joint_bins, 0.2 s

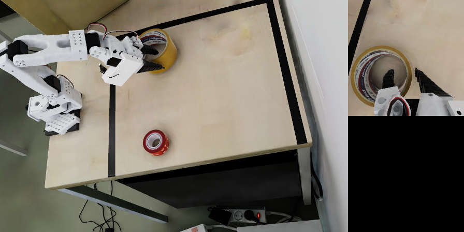R joints -13 -4 34 29 92, 241 63 42, 49 11 -86, 21 -98 -1, 35. Camera 481 -377 631, -30 43 -85, 94 -4 -35

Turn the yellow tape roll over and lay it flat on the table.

128 128 129 127 128 78
